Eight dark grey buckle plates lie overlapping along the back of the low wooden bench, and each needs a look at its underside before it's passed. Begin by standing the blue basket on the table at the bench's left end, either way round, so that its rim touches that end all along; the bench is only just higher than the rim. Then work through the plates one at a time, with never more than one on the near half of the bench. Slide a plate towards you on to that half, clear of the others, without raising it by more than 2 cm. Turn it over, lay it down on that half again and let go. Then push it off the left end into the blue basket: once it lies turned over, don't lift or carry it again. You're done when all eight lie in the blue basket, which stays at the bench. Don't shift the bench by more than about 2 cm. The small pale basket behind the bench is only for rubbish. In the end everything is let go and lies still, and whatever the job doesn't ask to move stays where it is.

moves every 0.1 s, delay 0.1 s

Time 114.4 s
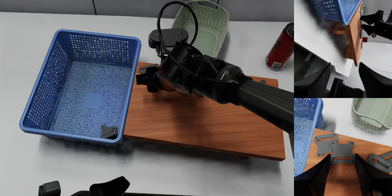C561 R508646344493590542599502513050 L484642280562545564529411534057

R506491476
R503491485
R501490494
R499490500
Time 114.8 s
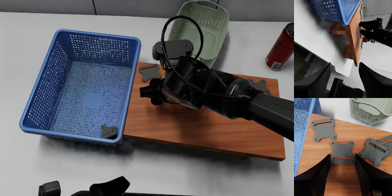C561 R510646337493591541599501513050 L484642280562545564529411534057

R498490501
R499490501
R499490501
R499492501
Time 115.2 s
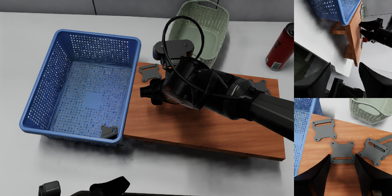C561 R510645337493591542599502513050 L484642280562545564529411534057

R499495500
R499497500
R499498500
hold
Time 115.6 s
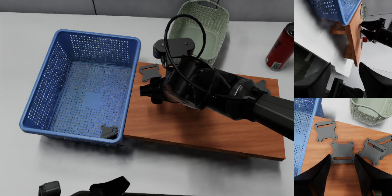C561 R510644337492590543599503513050 L484642280562545564529411534057

hold
R499499489499497499500
R497500478499495499500
R495502461499490496500
R493505450498487494500
R489506447499486494500
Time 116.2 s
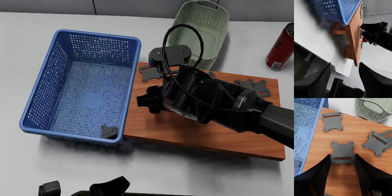C561 R506643327489590542597501523050 L484642280562545564529411534057

R486506449499486494500
R489506460499491495500
R493506469499496496500
R498507479499499497500
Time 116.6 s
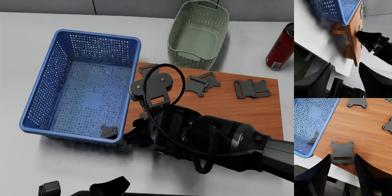C561 R500643314486591540593498536050 L484642280562545564529411534057

R501508484499501497500
R504507491499501497500
R505506495499501497500
R506507498499501497500
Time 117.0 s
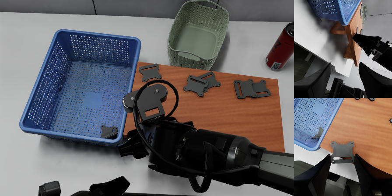C561 R498644310486591540593498536050 L484642280562545564529411534057

R506508498499500497500
R506505498499500497514
R506503498499500497514
R507492499499501497506 L504500514502500499500
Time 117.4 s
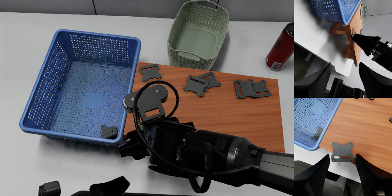C561 R498644310487591540593498536058 L484642280562545564529411534057

R507482499499502498500 L507499528503500497500
R520475503495510499460 L512499545505500496500
R532474506492518499460 L514500554506501495500
R544483509489525499460 L513502546505502496500
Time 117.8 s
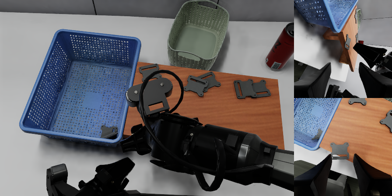C561 R501637310489591540595498531036 L487640292562539569524408530057

R549491510488528500474 L511502534503503497500
R540498507489524500489 L508501518502503498500
R530501504491519501500 L505499508
R518503500494511500500 L503498502
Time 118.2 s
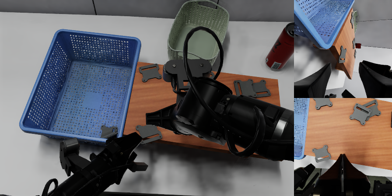C561 R515633314498595532600501504000 L490641303564535569523406527057

R509503499496506500500 L501498501
R505504497497503499500 L501498501
R504504497497502499500 L501498501
R504504498498502499500 L500498501
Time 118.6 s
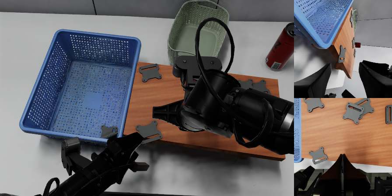C561 R518633314498595530600502498000 L491641303564535568523406526057

R504504498498502499500
R504504498
R503503498
R502503498
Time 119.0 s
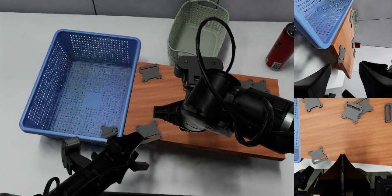C561 R518633314499596529600502497000 L491641303564534568522406526057

R501502499
hold
hold
hold
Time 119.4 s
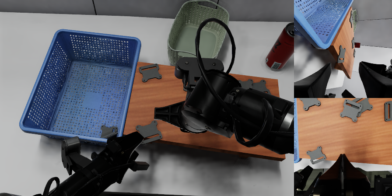C561 R519634313500596529600501497000 L491641303564534568522406526057

L503502506499497500500
L506504511499494500500
L508506513499494500500
L507506514499496501500
L504505510500498501460
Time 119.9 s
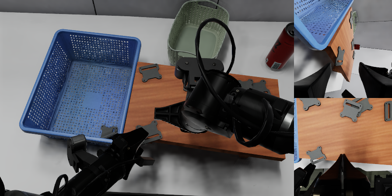C561 R519634313500596529600501497000 L493642307561534571520406527057

L502504505500499501460
L501504501499500501460
L500503500499500500477
L500502500499500501494
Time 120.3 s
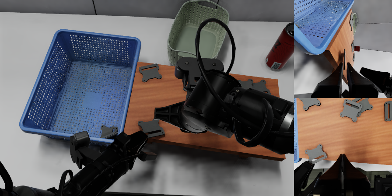C561 R519634313500596529600501497000 L494642308561534572520406528005

L500503500
L502490502503502505500
L504477504506503509500
L506470507518509523499
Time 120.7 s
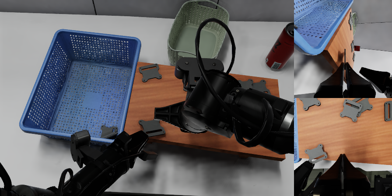C561 R519634313500596529600501497000 L495640308561534571522406526002

L506472510528514535499
L505481508536519546499
L504488505540521551499
L502493502541522553499
